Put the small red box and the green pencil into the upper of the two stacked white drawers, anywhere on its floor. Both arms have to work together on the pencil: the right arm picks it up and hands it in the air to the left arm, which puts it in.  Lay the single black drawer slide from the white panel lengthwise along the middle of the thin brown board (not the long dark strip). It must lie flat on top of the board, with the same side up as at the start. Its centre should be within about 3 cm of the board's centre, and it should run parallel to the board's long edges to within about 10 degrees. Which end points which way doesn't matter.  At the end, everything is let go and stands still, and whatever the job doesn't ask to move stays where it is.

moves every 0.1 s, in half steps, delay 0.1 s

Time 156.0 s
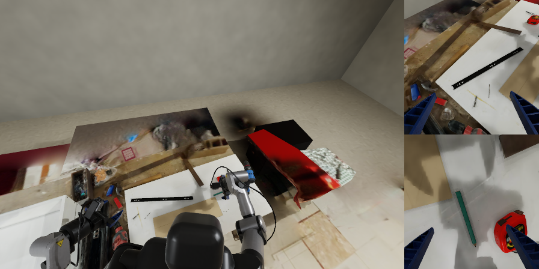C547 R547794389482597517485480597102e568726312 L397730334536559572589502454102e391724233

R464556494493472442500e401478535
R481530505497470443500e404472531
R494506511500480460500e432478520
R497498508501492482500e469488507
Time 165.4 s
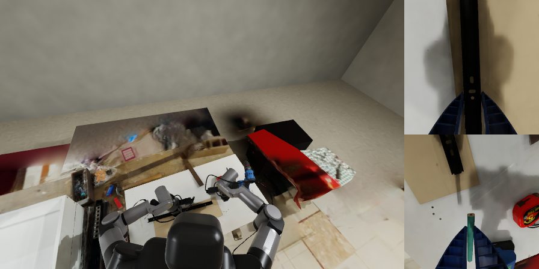C547 R549783374503599514492487599008e585709314 L481803353530595509530500405024e406733310

L553506470503492494490e524526488
L523502485e509512493
L505502495
hold
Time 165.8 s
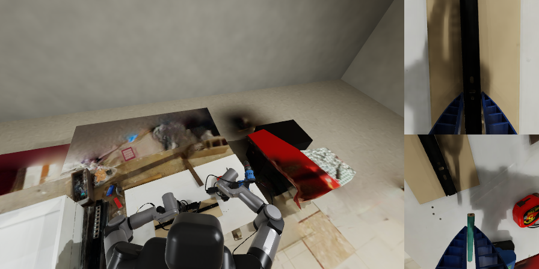C547 R549783374503599514492487599008e585709314 L490804348532594512535501406024e411738308

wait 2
L500506498
L500512500
L498514500
L496516499e494484513
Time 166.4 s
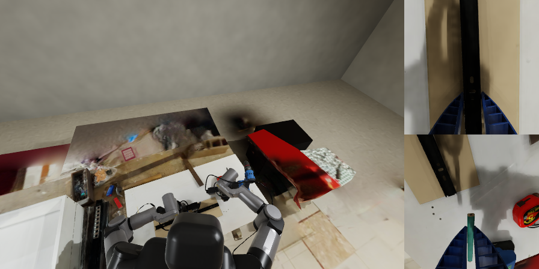C547 R549783374503599514492487599008e585709314 L491805347532594513535501406024e411738308

L498512500e493480519
L495508503
L498504502500500502519
L496504501498500500519
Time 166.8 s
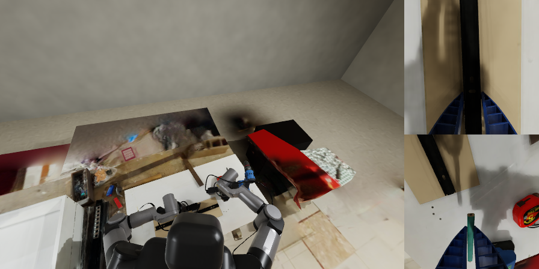C547 R549783374503599514492487599008e585709314 L491807347532594512535501406025e410736310

L498502502500500500516
L495502503e494486511
L496478501e491474521
L495452503
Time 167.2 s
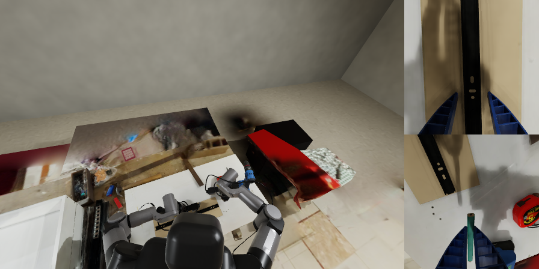C547 R549783374503599514492487599008e585709314 L490806347532594512535500406041e409734311

L490428513497490495500
L481418519494480489500
L469414530492472485500e450446506
L465416531490468484500e447440502
